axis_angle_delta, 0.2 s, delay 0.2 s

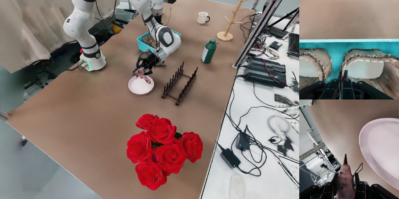R 402 -544 115, -46 -79 -41, 64 3 -77, 33. L 278 -19 89, 0 2 -100, 27 96 2, 4. Camera 826 -1098 776, -30 50 -81, 87 49 -2

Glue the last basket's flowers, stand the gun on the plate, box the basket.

right position: 0.4 -0.9 -3.1; rotation: -0.86 -0.51 -0.01 2.0; gripper: 0.0
left position: 0.0 0.0 0.0; rotation: -0.32 0.77 0.55 0.2; gripper: 0.0
